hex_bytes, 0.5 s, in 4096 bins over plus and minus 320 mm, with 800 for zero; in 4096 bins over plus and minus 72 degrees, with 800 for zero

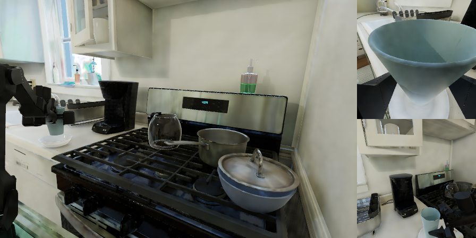R -580 205 803, -35 39 85, 93 0 38, 70. Camera 319, 1 21 98, 100 -4 0

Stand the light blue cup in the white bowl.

7A580D822800800800410
